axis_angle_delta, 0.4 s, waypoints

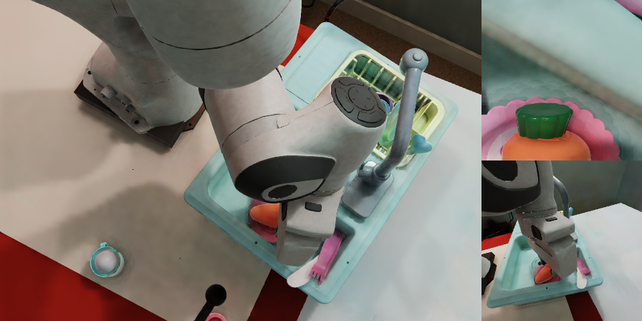R 293 -109 97, -6 -32 -94, 37 -89 28, 49. Camera 300 -257 828, -14 25 -96, 87 49 0

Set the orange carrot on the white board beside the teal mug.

position: -0.2 0.0 -2.0; rotation: 0.84 0.47 -0.27 1.2; gripper: 4.9
